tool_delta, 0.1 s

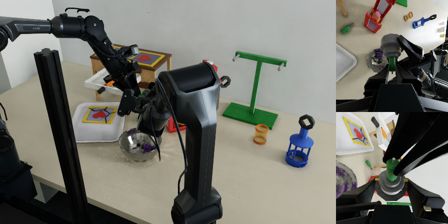R -47 519 876, -2 25 97, 34 -91 24, 72. L -101 484 852, 53 82 -21, 63 -54 -55, 17. Camera 706, 0 54 84, 100 0 0

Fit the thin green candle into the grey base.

R500500500500500500460 L506500506500500500483
